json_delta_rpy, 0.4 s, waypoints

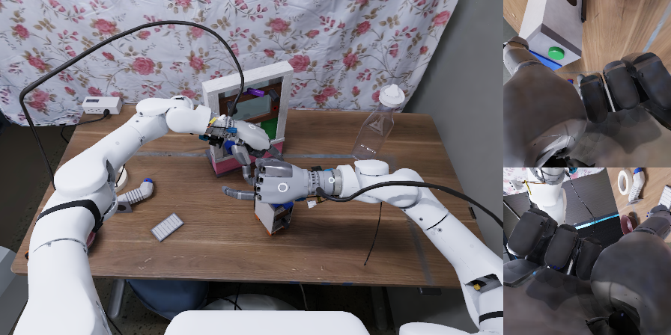R 421 22 303, 54 59 -60, 21 -78 -58, 91, tips -53 -118 233, -51 -226 233, -13 -144 135, 8 -147 132, 29 -154 129. L 519 -24 217, -29 -18 -94, 52 -85 1, 84, tips -71 119 225, -74 220 224, -25 147 126, -5 153 128, 13 161 121. Camera -9 17 968, 59 -1 -81, 1 -100 2

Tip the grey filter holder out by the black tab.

{"right": {"position": {"x": -3.4, "y": -11.7, "z": -10.7}, "rotation": {"roll": -16.3, "pitch": -7.2, "yaw": 13.6}, "grip": 1.00, "thumb": {"thumb_x": 0.1, "thumb_y": -0.2, "thumb_z": 0.0}, "index": {"index_x": 0.1, "index_y": 0.3, "index_z": 0.1}, "middle": {"middle_x": -0.1, "middle_y": -0.1, "middle_z": -0.1}}, "left": {"position": {"x": 0.0, "y": 0.1, "z": 0.2}, "rotation": {"roll": 0.0, "pitch": 0.0, "yaw": 0.1}, "grip": 0.90, "thumb": {"thumb_x": 0.1, "thumb_y": 0.2, "thumb_z": 0.1}, "index": {"index_x": 0.2, "index_y": -0.5, "index_z": 0.1}}}
